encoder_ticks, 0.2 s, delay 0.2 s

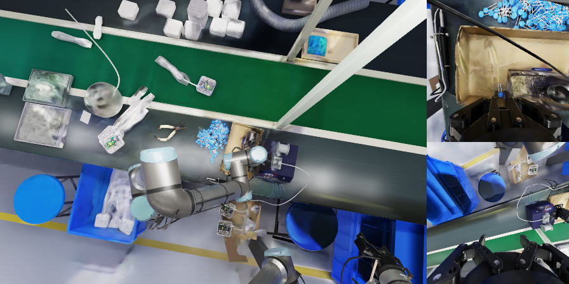R joints 45 -127 111 -95 -70 -42, 374 -442 428, 48 1 -87, -1 100 1, 88. L joints 41 -65 110 -138 -92 25, 472 39 26, 2 -5 -100, 96 28 0, 18. Camera 271 163 1338, 14 9 -99, 50 -87 0
2556,604,3313,965,1255,1574,88,2517,1311,3296,482,1006,2333,18

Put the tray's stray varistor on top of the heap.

2556,604,3313,965,1255,1574,88,2518,1322,3301,467,1006,2333,18
